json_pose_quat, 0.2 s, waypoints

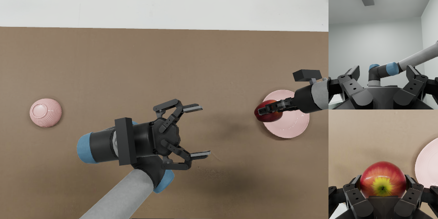R 550 -361 178, -11 42 -90, 15 -89 -44, 73. L 463 -84 438, 14 -91 38, -99 -15 0, 85. Camera 431 1 869, 17 -1 -99, 1 -100 1
{"right": {"position": [0.550, -0.361, 0.178], "rotation": [0.221, -0.971, -0.085, 0.036], "gripper": 0.073}, "left": {"position": [0.463, -0.084, 0.438], "rotation": [0.541, 0.423, -0.362, 0.630], "gripper": 0.085}}

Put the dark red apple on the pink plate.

{"right": {"position": [0.559, -0.420, 0.124], "rotation": [0.127, -0.990, -0.057, 0.025], "gripper": 0.033}, "left": {"position": [0.464, -0.084, 0.438], "rotation": [0.541, 0.424, -0.362, 0.629]}}
